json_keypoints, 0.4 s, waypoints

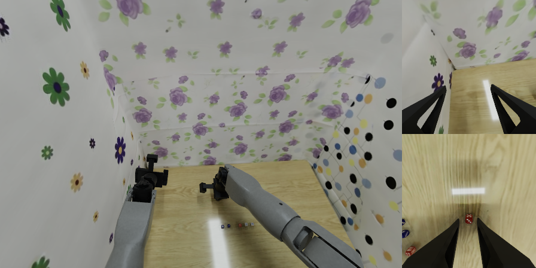R 570 -24 23, -2 14 -99, 100 6 -1, 35. L 605 275 209, 79 6 -60, -4 -99 -14, 89. Base. Camera 156 60 930, 69 0 -73, 0 -100 0
{"right": {"points": [572.3, -41.2, 141.9, 542.7, -25.8, 23.4, 597.4, -22.8, 22.8]}, "left": {"points": [509.6, 268.0, 281.4, 603.0, 220.8, 201.3, 606.9, 328.6, 216.3]}, "base": [0.0, 0.0, 0.000]}

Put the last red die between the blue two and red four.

{"right": {"points": [572.0, -40.5, 133.0, 541.7, -25.4, 14.6, 597.5, -22.2, 13.9]}, "base": [-0.2, 0.0, 0.000]}
